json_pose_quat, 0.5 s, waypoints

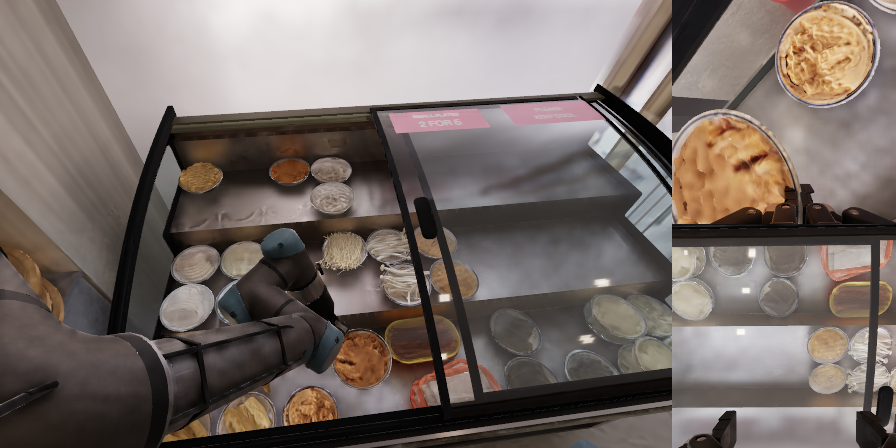R 373 -471 616, 47 -1 -88, 1 100 -1, 87. L 443 12 167, -30 -33 -90, 60 66 -44, 5. Camera 135 52 923, 67 -8 -74, -12 -99 0
{"right": {"position": [0.373, -0.471, 0.616], "rotation": [0.243, 0.005, 0.970, -0.005], "gripper": 0.087}, "left": {"position": [0.443, 0.012, 0.167], "rotation": [0.081, -0.351, -0.908, 0.211], "gripper": 0.005}}

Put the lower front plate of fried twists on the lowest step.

{"right": {"gripper": 0.088}, "left": {"position": [0.373, -0.010, 0.062], "rotation": [0.086, -0.371, -0.900, 0.209], "gripper": 0.000}}
